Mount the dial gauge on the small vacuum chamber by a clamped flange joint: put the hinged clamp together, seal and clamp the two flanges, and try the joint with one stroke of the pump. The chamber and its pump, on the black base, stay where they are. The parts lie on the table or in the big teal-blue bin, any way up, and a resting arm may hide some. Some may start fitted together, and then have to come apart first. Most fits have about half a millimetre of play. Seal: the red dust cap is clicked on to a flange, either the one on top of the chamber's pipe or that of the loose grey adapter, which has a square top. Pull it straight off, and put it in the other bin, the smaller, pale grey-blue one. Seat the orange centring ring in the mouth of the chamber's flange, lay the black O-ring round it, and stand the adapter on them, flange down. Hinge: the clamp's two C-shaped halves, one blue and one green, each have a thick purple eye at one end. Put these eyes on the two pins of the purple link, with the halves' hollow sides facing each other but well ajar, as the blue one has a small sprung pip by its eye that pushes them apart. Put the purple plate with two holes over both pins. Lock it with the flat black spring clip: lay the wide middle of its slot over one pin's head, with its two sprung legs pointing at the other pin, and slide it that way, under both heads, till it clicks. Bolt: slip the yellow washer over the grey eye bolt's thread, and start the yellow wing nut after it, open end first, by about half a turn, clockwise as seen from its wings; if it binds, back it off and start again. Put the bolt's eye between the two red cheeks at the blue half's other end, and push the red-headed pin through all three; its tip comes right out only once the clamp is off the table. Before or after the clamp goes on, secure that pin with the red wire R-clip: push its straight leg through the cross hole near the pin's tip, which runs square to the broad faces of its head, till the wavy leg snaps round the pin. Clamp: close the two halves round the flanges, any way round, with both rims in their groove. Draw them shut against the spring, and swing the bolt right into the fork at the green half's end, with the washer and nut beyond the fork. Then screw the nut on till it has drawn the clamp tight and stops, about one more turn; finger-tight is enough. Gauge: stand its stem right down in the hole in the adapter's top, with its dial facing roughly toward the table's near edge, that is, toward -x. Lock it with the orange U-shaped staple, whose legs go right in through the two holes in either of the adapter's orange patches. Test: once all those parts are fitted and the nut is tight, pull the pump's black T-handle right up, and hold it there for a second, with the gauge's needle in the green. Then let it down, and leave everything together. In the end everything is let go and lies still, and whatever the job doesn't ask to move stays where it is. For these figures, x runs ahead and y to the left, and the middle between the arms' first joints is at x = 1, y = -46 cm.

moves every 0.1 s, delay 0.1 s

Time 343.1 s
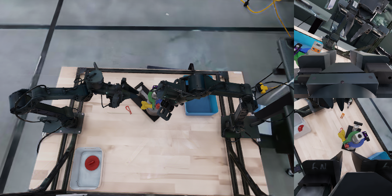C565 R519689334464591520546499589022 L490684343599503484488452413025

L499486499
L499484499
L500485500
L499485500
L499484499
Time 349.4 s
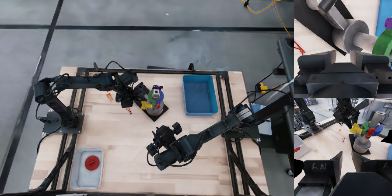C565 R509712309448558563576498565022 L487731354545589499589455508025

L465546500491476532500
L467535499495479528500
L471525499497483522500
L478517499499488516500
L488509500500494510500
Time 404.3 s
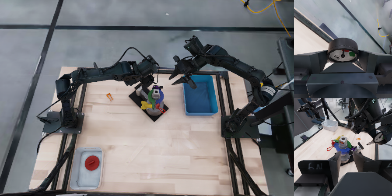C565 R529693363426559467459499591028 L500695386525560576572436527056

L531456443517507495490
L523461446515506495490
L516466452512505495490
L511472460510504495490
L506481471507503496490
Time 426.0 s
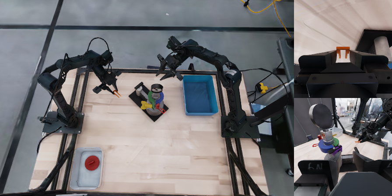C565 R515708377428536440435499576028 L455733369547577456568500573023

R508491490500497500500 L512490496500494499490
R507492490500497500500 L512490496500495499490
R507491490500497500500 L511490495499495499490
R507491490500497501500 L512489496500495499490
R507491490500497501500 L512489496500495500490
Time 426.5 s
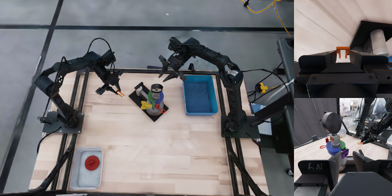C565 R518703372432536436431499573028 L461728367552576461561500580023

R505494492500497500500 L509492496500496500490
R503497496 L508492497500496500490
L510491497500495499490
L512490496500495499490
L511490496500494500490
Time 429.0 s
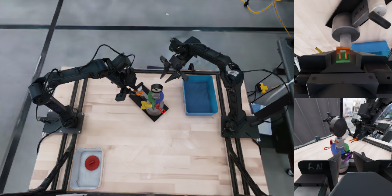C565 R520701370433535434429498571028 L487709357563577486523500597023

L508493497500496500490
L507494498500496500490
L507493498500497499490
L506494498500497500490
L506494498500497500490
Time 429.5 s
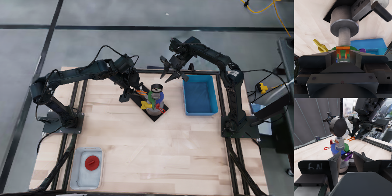C565 R520701370433535434429498571028 L491706356563577490517499599023

L506495498
L504495498499498500490
L504496498499498500490
L504495498500498500490
L504496499500498500490
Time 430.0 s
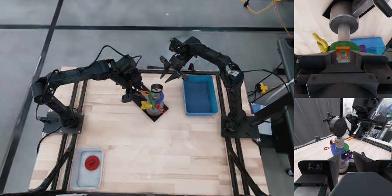C565 R520701370433535434429498571028 L493704355563577492513500599023

L504496499
L503497499500498499490
L503496498
L503496498500498500490
L504496499
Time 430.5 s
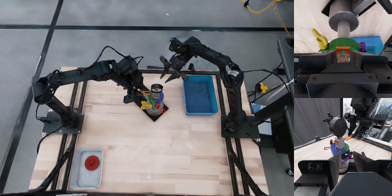C565 R520701370433535434429498571028 L495703355564577494510499599023

L504496499500498500490
L504496499
L504495499500498499490
L502497499
hold
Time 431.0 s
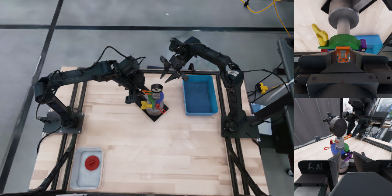C565 R520701370433535434429498571028 L497702354564577496507499600023

hold
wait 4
L502499500500501500490
L504500500501502500490
L505500500
L504500500501502500490
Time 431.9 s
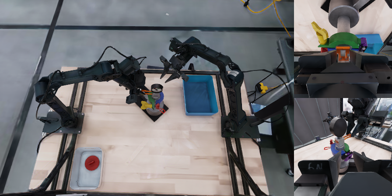C565 R520701370433535434429498571028 L498701354564577496509498600023

L504500500
L504500500
L503500500
L504500500
L505500500
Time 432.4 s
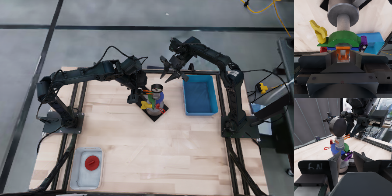C565 R520701370433535434429498571028 L499701354564577495510498599023

L504500500
hold
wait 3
L502500499
L504500499
L504500499
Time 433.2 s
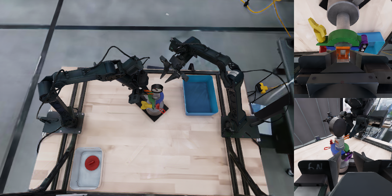C565 R520701370433535434429498571028 L501701354564577496510498600024

L504500500
L504500500
L504500499
L502500499
hold
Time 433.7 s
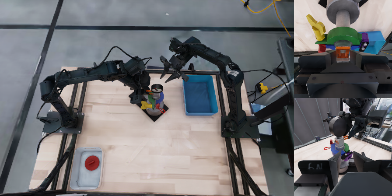C565 R520701370433535434429498571028 L503701354564577496510498600024

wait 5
L502499500
L504499500
L505500500
L505500500
L504500499
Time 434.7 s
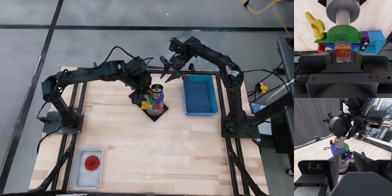C565 R520701370433535434429498571028 L504701354564577495510498599024

L504499500
L504499500
L504500499
L504499499
L504500500
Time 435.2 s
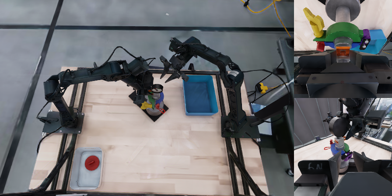C565 R520701370433535434429498571028 L506702354564577496510498599024

L503500500
hold
hold
hold
L500500500500500499514
L500500500500500499511
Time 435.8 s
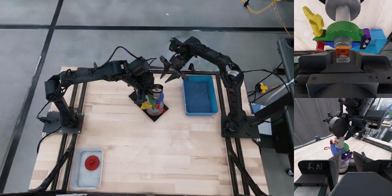C565 R520701370433535434429498571028 L507702354564577496510498600024

L500500500500500500509
hold
hold
hold
L494499502
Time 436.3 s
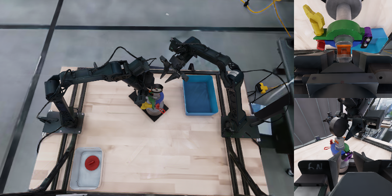C565 R520701370433535434429498571028 L507701353564576495510498599033

L488497502500498500500
L485497502
L485496502500498499500
L485497502
L487497502500498500500
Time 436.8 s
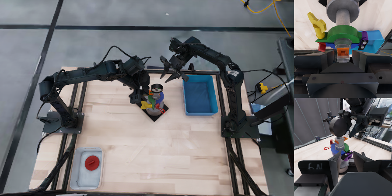C565 R520701370433535434429498571028 L501700354565576497508498600033

L491502505500495499500
L493508508500491498500
L493511509500490498500
L493510509500490498500
L494510509501490498500
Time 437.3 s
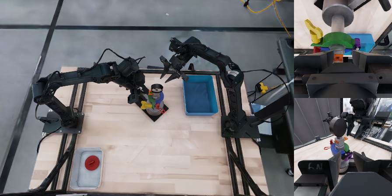C565 R520701370433535434429498571028 L497702357567575504496497600033

L494511509500490498500
L494510510500490498500
L494510508500491498500
L495509508501491498500
L494511509501490498500
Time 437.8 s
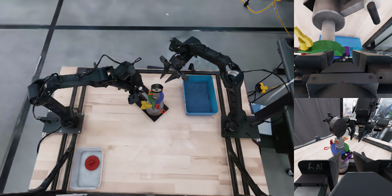C565 R520701370433535434429498571028 L494707361567572516480497598033

L494511509500490498500
L494510508500490498500
L495510508500491498500
L494511509500490498500
L494510509500490498500
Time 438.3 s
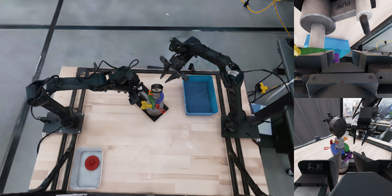C565 R520701370433535434429498571028 L492713365566570528464497593033

L494510509500490498500
L496506505500495499500
L497505504500495499500
L496507505500494499500
L495508506501493499500
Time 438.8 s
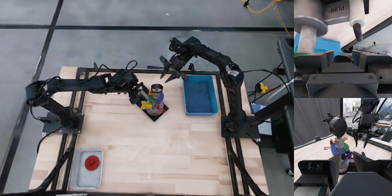C565 R520701370433535434429498571028 L489717369563568538451497587033

L496507505500494499500
L497506504500495499500
L496506505500495499500
L497505504500496499500
L497505503500496499500
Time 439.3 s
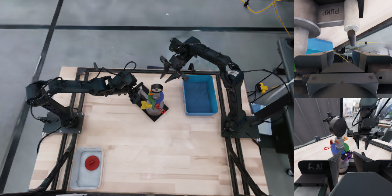C565 R520701370433535434429498571028 L488719371561566543444497583033

L498504503500496499500
L497504504500496500500
L497504503500497500500
L497504503500497500500
L497505503500496500500
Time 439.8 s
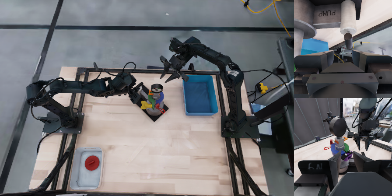C565 R520701370433535434429498571028 L487721373559565547439498579033

L498504503500496499500
L498504503500497499500
L497504503500497499500
L497504503500497500500
L498504503500497500500
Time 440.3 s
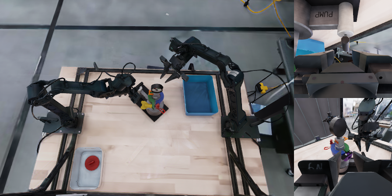C565 R520701370433535434429498571028 L486723374557564551435498576033

L497504503500497500500
L498502502
hold
hold
hold
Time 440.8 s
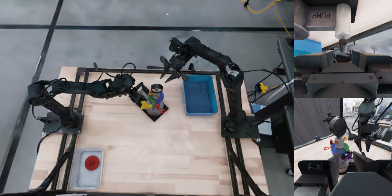C565 R520701370433535434429498571028 L485724375556564552433498574033

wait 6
L502502502
L504504503
L504505504
L503504504
L503503503
L503503502
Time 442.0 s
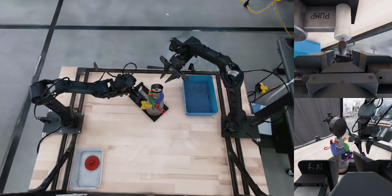C565 R520701370433535434429498571028 L487726376556565552432498574033

L503503503
L503503503
L502502502
L503502502
L503502502
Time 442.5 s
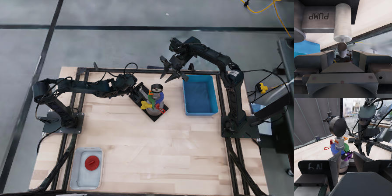C565 R520701370433535434429498571028 L488727377556565552432499574033

L503502502
L503503502
L503503503
L503502503
L503502502
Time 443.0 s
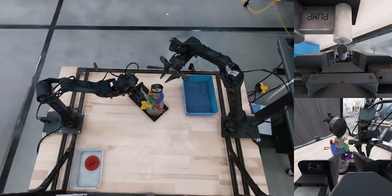C565 R520701370433535434429498571028 L489729379556565552432499574033

L502501501
hold
hold
hold
hold
L500500500500500499467
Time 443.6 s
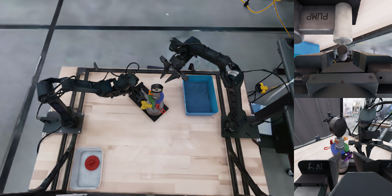C565 R520701370433535434429498571028 L489729379556565552433499574033

L500500500500500499467
L500500500500500500479
L500499501500500500485
L500500500500500500485
L500500500500499500485
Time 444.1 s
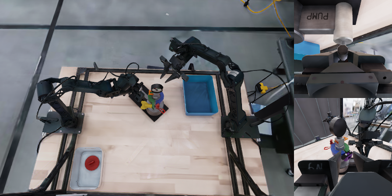C565 R520701370433535434429498571028 L490729379556564552433499574016

L500494500
L499488501
L499487501
L500486500
L499485500
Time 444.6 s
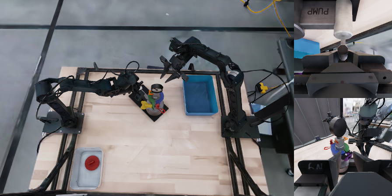C565 R520701370433535434429498571028 L490725379555565552432499573016

L499486500
L499486500
L500486501
L499487501
L499488500
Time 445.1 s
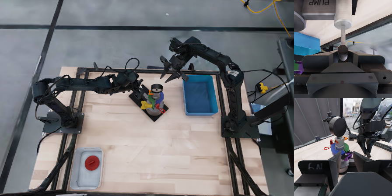C565 R520701370433535434429498571028 L490720379555565552432499574016

L500491500
L500495500
L500494501
L500495500
L501495500
L500495501
L500495500
L500495500
L500494501
L500496501
L501495500
L500494501
L500495501
L500495501
L500495500
L500494501
L500495500
L500494501
L500494501
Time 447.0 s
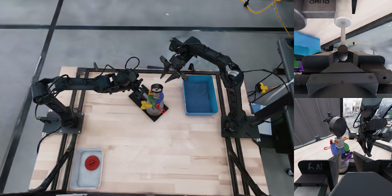C565 R520701370433535434429498571028 L489719379555566552432498574016

L500495500
L500495501
L500494501
L500495501
L500495500
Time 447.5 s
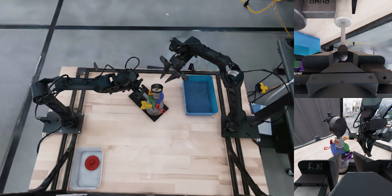C565 R520701370433535434429498571028 L489719379555566552432498574016

L501494500
L500495501
L500495500
L500495500
L500495501
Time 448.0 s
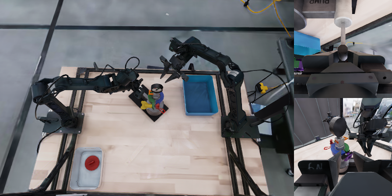C565 R520701370433535434429498571028 L489719379555566552432498574016

L500495501
L500495501
L500500501
L500504501
L500507500
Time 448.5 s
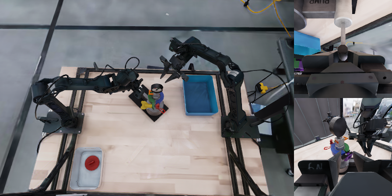C565 R520701370433535434429498571028 L489720379555565552432499574016

L500507501
L500507501
L500505501
L501505501
L500505501
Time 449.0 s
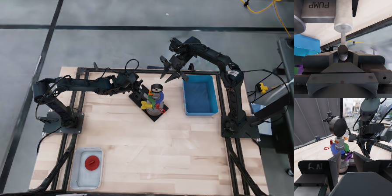C565 R520701370433535434429498571028 L489723379556565552432499573016

L500505500
L500505500
L500504501
L500504501
L501503500
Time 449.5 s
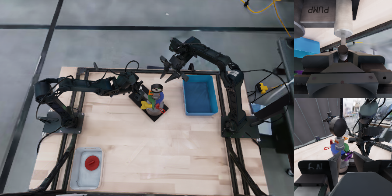C565 R520701370433535434429498571028 L489726379556565552432499573016

L500504501
L500503501
L500503501
L500503501
L501504500
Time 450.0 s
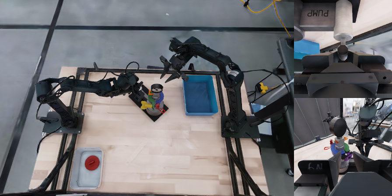C565 R520701370433535434429498571028 L489728379556565552432499573016

L500504501
L500505501
L500502500
hold
hold
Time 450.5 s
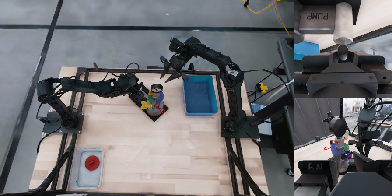C565 R520701370433535434429498571028 L489729379556564552432499573016

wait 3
L500500501500500500519
L500500501500500500519
L501500500500500500516
hold
hold
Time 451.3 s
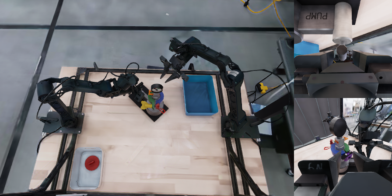C565 R520701370433535434429498571028 L490729379556564553432499573034

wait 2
L496496497
L493493494
L491491491
L492492493
L492492492
